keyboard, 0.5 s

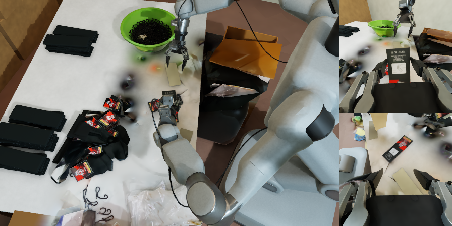R 40 1070 905, -14 81 -58, -91 13 40, 82. L 10 1044 704, 4 46 89, 99 -13 3, 62. Camera 1192, 1 86 51, 100 -1 0

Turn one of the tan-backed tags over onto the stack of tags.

R> a4 f37 w25 i16 q12 j3 L> d1 f26 w10 k12 e11 j12 x5
